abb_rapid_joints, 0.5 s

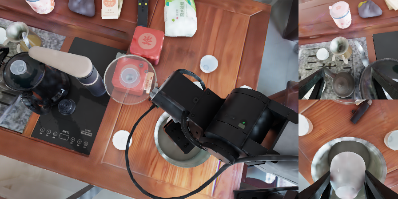R joints 50 98 85 -68 1 11, 224 -43 154, 12 12 -99, 64 -77 -2, 47. L joints 22 97 74 -24 22 39, 447 421 173, 72 -11 -69, -35 -91 -21, 71. Camera 173 38 630, 24 -2 -97, -6 -100 1
T_ROB_R: MoveAbsJ [50.2,97.5,85.3,-67.9,0.8,10.8], vmax, fine, tool0;
T_ROB_R: g_MoveTo 46.7;
T_ROB_L: MoveAbsJ [21.8,97.0,73.8,-24.4,21.8,39.2], vmax, fine, tool0;
T_ROB_L: g_MoveTo 71.5;

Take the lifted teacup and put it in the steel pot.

T_ROB_R: MoveAbsJ [50.3,98.9,86.0,-69.3,1.4,10.8], vmax, fine, tool0;
T_ROB_R: g_MoveTo 40.1;
T_ROB_L: MoveAbsJ [25.2,111.5,88.5,-29.1,22.2,36.8], vmax, fine, tool0;
T_ROB_L: g_MoveTo 72.2;
